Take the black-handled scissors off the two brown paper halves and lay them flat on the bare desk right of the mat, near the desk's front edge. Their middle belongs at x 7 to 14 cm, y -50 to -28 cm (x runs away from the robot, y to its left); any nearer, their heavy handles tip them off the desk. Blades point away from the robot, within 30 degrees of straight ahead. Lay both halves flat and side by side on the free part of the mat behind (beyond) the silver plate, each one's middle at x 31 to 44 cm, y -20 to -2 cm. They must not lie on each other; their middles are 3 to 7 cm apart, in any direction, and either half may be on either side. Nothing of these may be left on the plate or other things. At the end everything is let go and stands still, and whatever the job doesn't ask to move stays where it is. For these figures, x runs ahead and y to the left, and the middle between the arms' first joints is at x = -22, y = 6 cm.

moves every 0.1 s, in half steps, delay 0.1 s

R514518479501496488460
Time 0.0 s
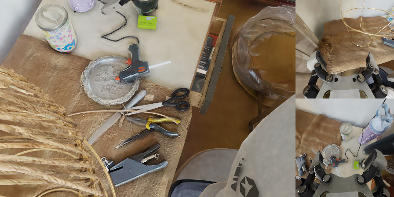C568 R472632365418557509510499599127e598618362 L466652188419528552555503584126e590612157

R529536460501494477460
R532540454501492475460
R533542451501492475460
R535546450502492474460
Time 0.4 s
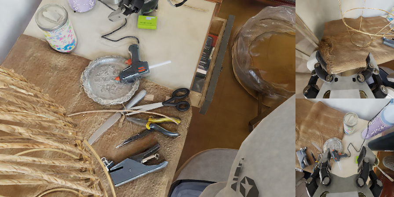C568 R478638358426567507507498600077e598615364 L466652188419528552555503584126e590612157

R533542451502490474460
R534542453501490475472
R534542453502492474486
R532540454501492475500e480420526
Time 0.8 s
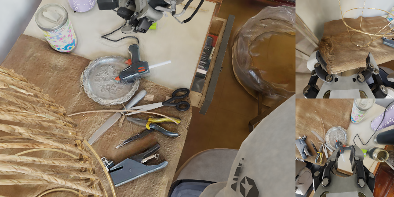C568 R484645350438578504501496600030e597609367 L466652188419528552555503584126e590612157

R533540456502492474500
R536544457504492473500
R540544468508492471500
R539546457503490471500
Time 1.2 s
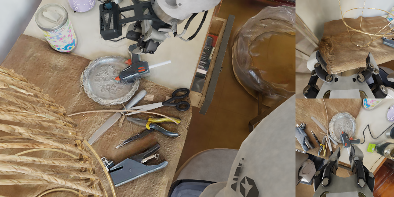C568 R492654340455589501495496600026e588580372 L466652188419528552555503584126e590612157

R537546454502490474500
R535542455503492476500
R535544455502492474500
R532548454501490472500
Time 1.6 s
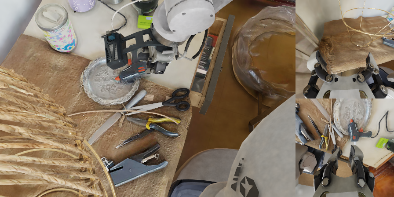C568 R499663331472596501489496599026e574568371 L466652188419528552555503584126e590612157

R528544463501492477500
R521542471501494479500
R518540475500494482500
R514534479501494484500
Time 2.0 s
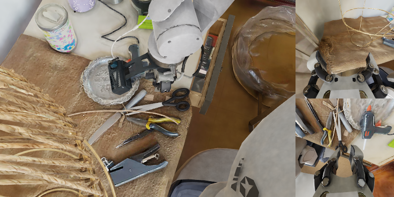C568 R505671324488599500483498599026e560565369 L466652188419528552555503584126e590612157

R512526485501496488500
R508522489501498493500
R507520492
R505518493
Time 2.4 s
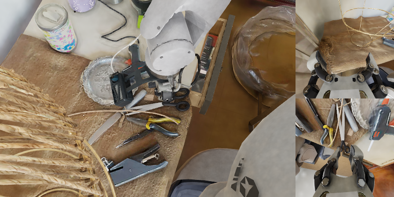C568 R507676321495600500481499598026e552566367 L466652188419528552555503584126e590612157

R503514494501500497500
R503514494
R503514494499498498500
R505514493
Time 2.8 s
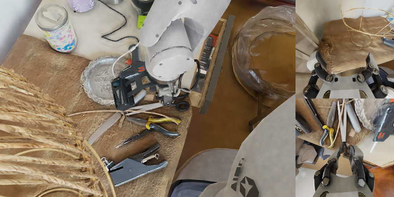C568 R508679320496600501481499598026e550567367 L466652188419528552555503584126e590612157

R503508496
hold
hold
hold
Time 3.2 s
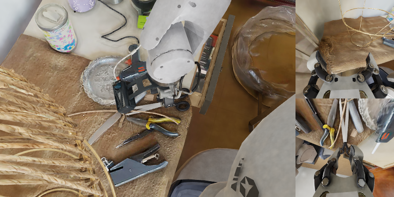C568 R508681319497600500480499598026e549569367 L466652188419528552555503584126e590612157

hold
R500516500501502497500
R498526501
R502528499
R502522499
R502514499500502500500
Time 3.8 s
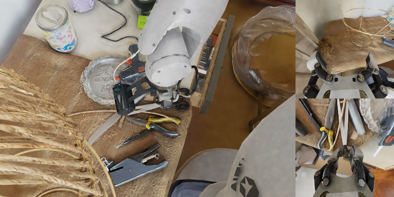C568 R508685319498600501481499598026e546571366 L466652188419528552555503584126e590612157

R500512500
R500512500
R500514500
R500516500
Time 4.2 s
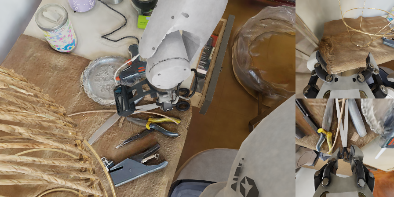C568 R508688319498600501482499598026e545572366 L466652188419528552555503584126e590612157

R500514500
R500508500e490494494
Re493492495
hold
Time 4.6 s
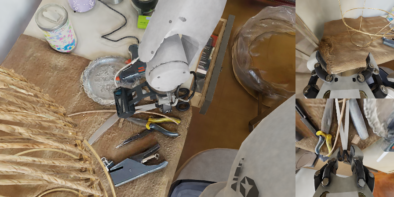C568 R508690319497600500482499598026e544573366 L466652188419528552555503584126e590612157

hold
hold
R501500502500500500495
R501500502500500500495
R500500500500500500490
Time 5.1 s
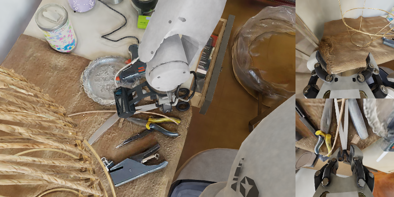C568 R508690319497600501482499598024e543572365 L466652188419528552555503584126e590612157

R502500499500500500490
R502500499500500500490
R500500500500500500492
R502500499500500500492
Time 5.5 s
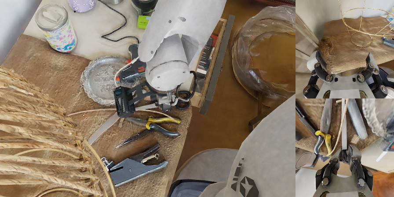C568 R508690319497600501482499598015e544572365 L466652188419528552555503584126e590612157

R502500499500500500495
R500500500500500500495
R500500500500500500505
hold
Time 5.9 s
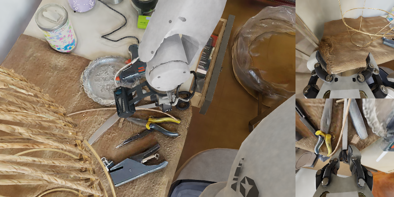C568 R508690319497600501482499598014e544572366 L466652188419528552555503584126e590612157

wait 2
R525498505499500498490
R546498510
R542498507500500496487
R525498505503500487487
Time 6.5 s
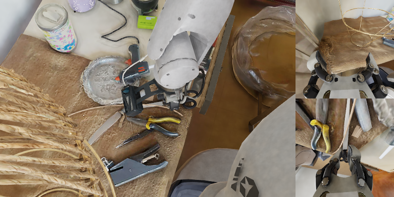C568 R514690320499600500481500598013e547572367 L466652188419528552555503584126e590612157

R521498505505500479487
R516498510504500487490
R515500512
R516500514
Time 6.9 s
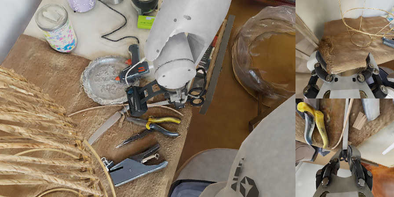C568 R518689322508600503482499598013e545571366 L466652188419528552555503584126e590612157

R514500511
R512498510
R511498508
R511498508
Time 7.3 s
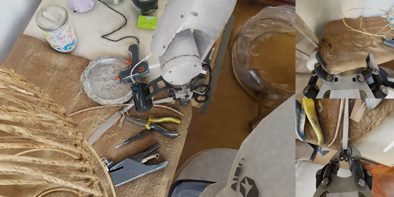C568 R521689324509600503482499598013e548570367 L466652188419528552555503584126e590612157

R509500509
R505500506
hold
hold
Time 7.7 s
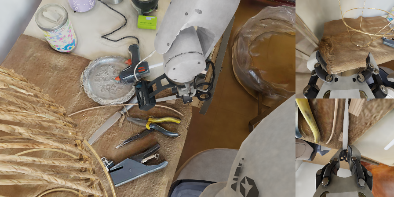C568 R523689325509600503482499598013e551570368 L466652188419528552555503584126e590612157

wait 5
R500474504500506500490
R503446510500512500490
R494438532500522504490
R489442553501530506490
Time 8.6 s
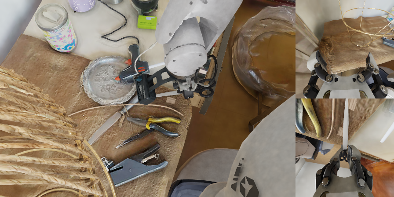C568 R524684326509600502485499599013e555568368 L466652188419528552555503584126e590612157

R485464566500532504490
R481482573500530504490
R486494564501524502490
R486498564501524502490
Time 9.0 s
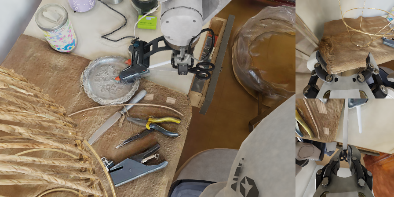C568 R521677339507600501507499600013e570567371 L466652188419528552555503584126e590612157

R486500568501528502490
R487500563502524504490
R487504561502524504490
R485508566501526502490
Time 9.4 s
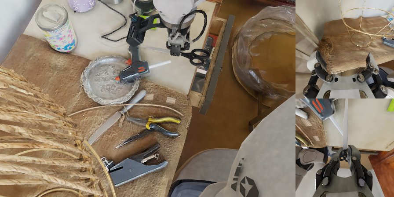C568 R518677351505600500524499597013e575569371 L466652188419528552555503584126e590612157

R490506550501520502490
R492520538501518502490e505524504
R492532533498518501490e498528505
R492528529500516500490
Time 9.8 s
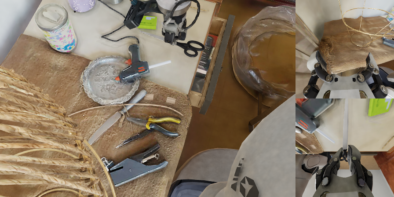C568 R516679361504600500538499593013e577572372 L466652188419528552555503584126e590612157

R495526516500508500490
R497528508
R498526505
R497520504
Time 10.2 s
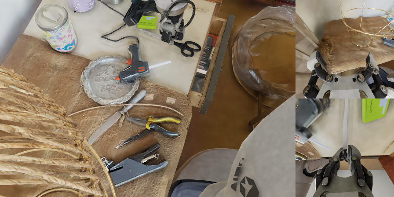C568 R515685364504600499542499591013e575575373 L466652188419528552555503584126e590612157

R497510504
R499510503
R496512502
R498514501
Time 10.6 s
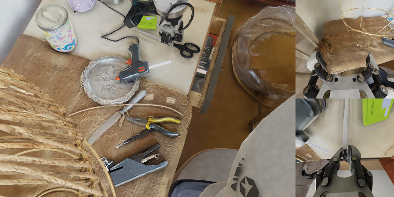C568 R515688365504600499542499591013e573575373 L466652188419528552555503584126e590612157

R498514501
R498514501
R498508501
hold
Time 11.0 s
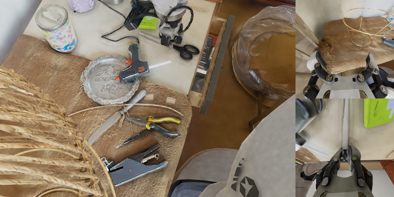C568 R515690365504600499542499591013e571576373 L466652188419528552555503584126e590612157

hold
hold
R498500501500500500514
R498500501500500500514
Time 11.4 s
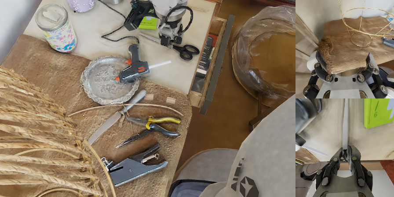C568 R515690365504600499542499591013e571576373 L466652188419528552555503584126e590612157

R498500501500500500511
hold
hold
hold
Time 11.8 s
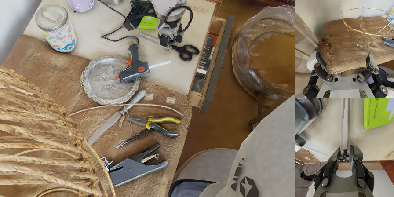C568 R515690365504600499542499591025e571576373 L466652188419528552555503584126e590612157

hold
R501476497
R500454496
R495438482502496504500
R497434468502494504500
R497454445500494504500
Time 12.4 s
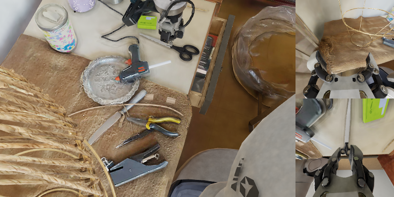C568 R515681362504600500541499591025e575574373 L466652188419528552555503584126e590612157

R495476435500494504500
R499488433499494503500
R496492432501492502500
R498498427501492502500
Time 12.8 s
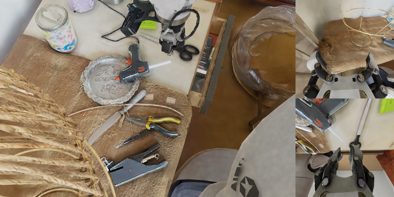C568 R514676350501600500538499593025e576572372 L466652188419528552555503584126e590612157

R502500429501492502500
R502502429501494502500
R501502428501494502500
R501502441500494500500
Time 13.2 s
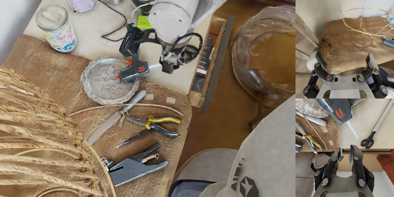C568 R514676337500600502535499594025e570572372 L466652188419528552555503584126e590612157

R502506452498494501500
R499510460
R503512462500496500500e462492492
R501510472e464486492
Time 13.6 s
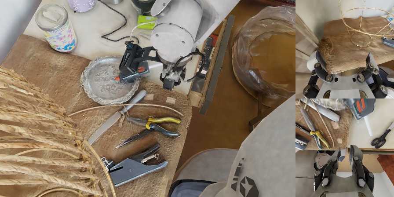C568 R513677327498600501532500595025e564572372 L466652188419528552555503584126e590612157

R504512482
R505516488
R502514490500498500500
R501514493e478488491
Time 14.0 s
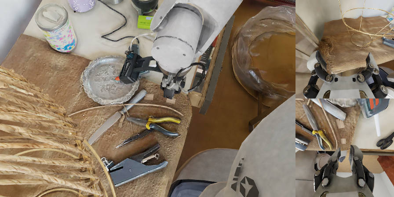C568 R513680323498600501531499595025e559571370 L466652188419528552555503584126e590612157

R501514493e474482489
R504512498503498501500
R503510496
R505508497
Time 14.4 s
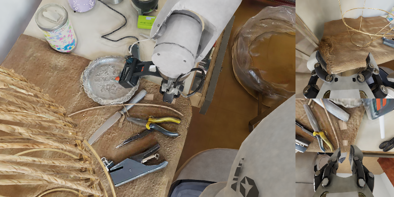C568 R513682322497600502530499595025e555570369 L466652188419528552555503584126e590612157

R504504498e490490494
Re491488496
hold
hold
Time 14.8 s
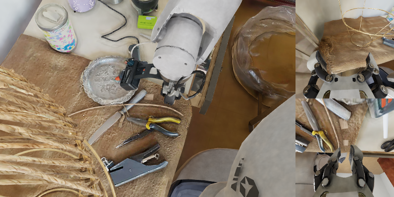C568 R513683321498600501529499596025e554569369 L466652188419528552555503584126e590612157

hold
R499512503500498500500
R499522503500496500500
R502524504
R504520503501496497500e473490487
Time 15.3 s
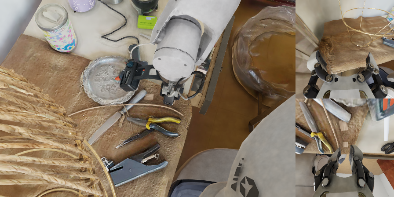C568 R513685322497600501528500596025e552570368 L466652188419528552555503584126e590612157

R501514502e473484487
R502512504
R501514502
R502514499
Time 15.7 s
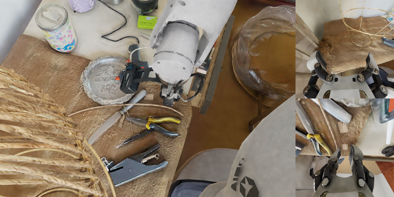C568 R513688322498600502526499596025e548569366 L466652188419528552555503584126e590612157

R502510499e484490490
R500506500e483484489
R502504504
R499504503
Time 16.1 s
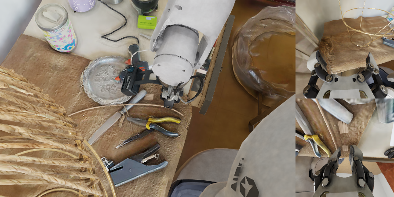C568 R513690322498600502526499596025e546568365 L466652188419528552555503584126e590612157

hold
R500504500
Re489490492
Re489488492
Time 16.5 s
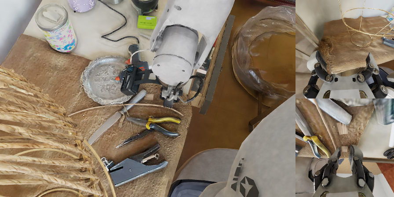C568 R513690322498600502527499596025e545568365 L466652188419528552555503584126e590612157

hold
hold
hold
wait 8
R503502501500500500485
